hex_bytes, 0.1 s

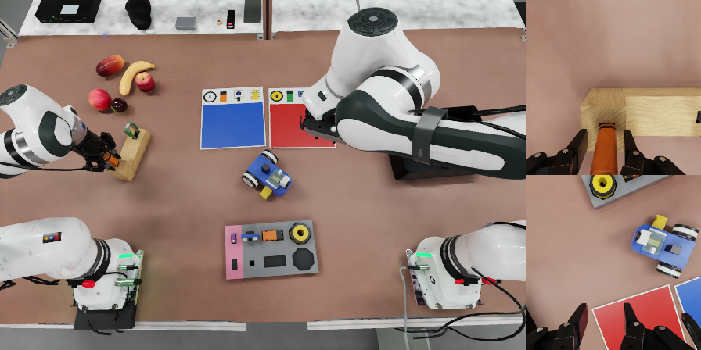R 161 642 357, 0 100 0, -95 0 30, 42. L -526 835 369, 10 99 -3, 24 0 97, 42. Camera 936, -2 93 36, 100 2 0

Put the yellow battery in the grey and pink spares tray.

80080080080080080086F800800800800800800883
